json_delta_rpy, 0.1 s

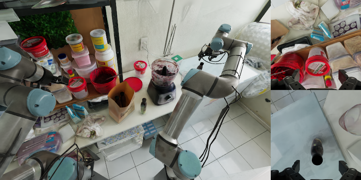R 783 -694 234, 18 -2 -98, 11 99 0, 87. L 381 359 410, 47 0 -88, 2 100 1, 87. Camera -102 -31 907, 65 -3 -76, -5 -100 0

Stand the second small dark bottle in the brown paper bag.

{"right": {"position": {"x": 0.1, "y": 0.0, "z": 0.7}}}
